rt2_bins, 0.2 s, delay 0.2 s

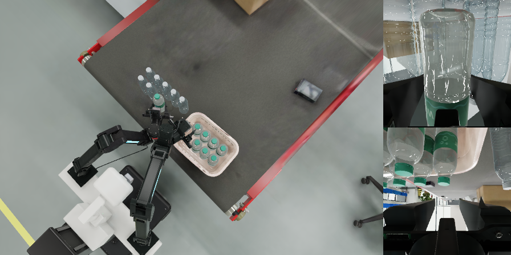R 545 -32 256, 85 -11 -51, 13 99 -1, 44. L 542 210 124, 78 63 -5, -63 78 1, 57. Camera 345 -237 1488, 16 16 -97, 71 -71 0

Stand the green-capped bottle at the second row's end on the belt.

0 130 127 124 128 127 127 121 129 130 124 128 128 130 204
